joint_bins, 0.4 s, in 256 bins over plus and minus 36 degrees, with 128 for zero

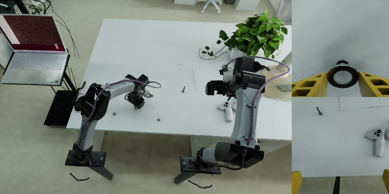R joints -12 77 97 -82 -5 -10, 279 -354 315, 47 -1 -88, -1 -100 1, 94. L joints -36 124 94 -58 0 0, 339 60 42, 4 -3 -100, -59 -80 0, 36. Camera -186 -18 935, 55 2 -83, 5 -100 1

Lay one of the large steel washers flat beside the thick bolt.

128 128 128 128 128 128 255 173 164 186 98 128 129 81
